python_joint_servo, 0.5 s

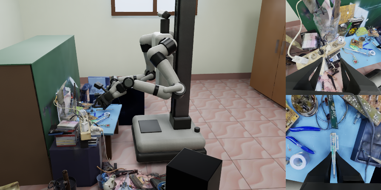R joints 15 10 0 -106 -2 67 -9, 460 -219 20, 36 3 -93, 6 -100 -1, 10. L joints 28 42 22 -143 28 52 -23, 480 247 241, 72 -33 -61, -42 -91 0, 50. Torso joints 249. Base. Camera 375 1709 830, -11 -93 -34, -99 12 0
right.servo_j([0.269, 0.177, -0.003, -1.845, -0.043, 1.164, -0.150])
right.gripper.move(0.010)
left.servo_j([0.484, 0.734, 0.386, -2.491, 0.483, 0.903, -0.401])
left.gripper.move(0.050)
torso.move(0.249)
base.move(0.000, 0.000, 0.000)

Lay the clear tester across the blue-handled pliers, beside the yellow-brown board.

right.servo_j([0.226, 0.334, -0.085, -2.015, -0.006, 1.282, -0.250])
right.gripper.move(0.000)
left.gripper.move(0.052)
